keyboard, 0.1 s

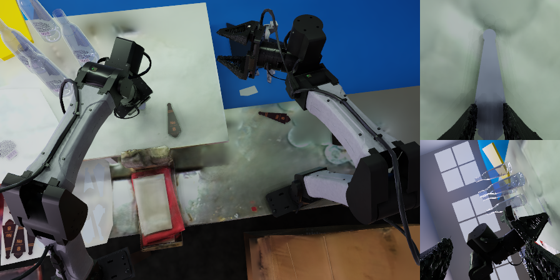R 42 569 402, -94 13 30, 1 93 -36, 70. L -185 719 332, -2 96 29, 75 -18 64, 26. Camera 851, 2 96 29, 100 -2 0

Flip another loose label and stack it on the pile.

L> d18 r14 w8 i3 q1 l8 x5
